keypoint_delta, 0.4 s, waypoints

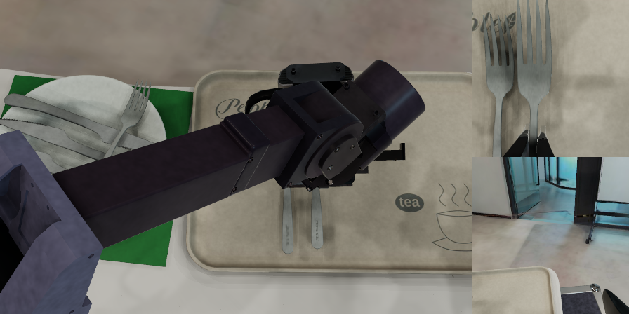R 298 450 171, 10 8 99, 99 4 -10, 88. L 91 637 316, 7 91 42, 100 -7 -1, 7. Camera 678, 0 89 45, 100 0 0

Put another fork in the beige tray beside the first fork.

R500500500 L500510501493501498507499498
